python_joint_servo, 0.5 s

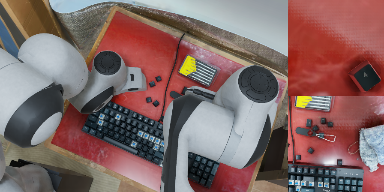R joints 0 -38 0 -158 1 121 45, 332 -232 303, -1 2 -100, -3 -100 -2, 78. L joints -20 23 -1 -152 6 175 -4, 376 76 15, 0 0 -100, 38 -93 0, 28. Camera 117 -108 1166, 23 8 -97, 31 -95 0
right.servo_j([-0.007, -0.655, -0.009, -2.766, 0.019, 2.108, 0.786])
right.gripper.move(0.078)
left.servo_j([-0.346, 0.400, -0.010, -2.648, 0.111, 3.049, -0.077])
left.gripper.move(0.028)

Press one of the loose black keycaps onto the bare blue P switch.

left.servo_j([-0.342, 0.395, -0.014, -2.657, 0.109, 3.049, -0.076])
left.gripper.move(0.029)
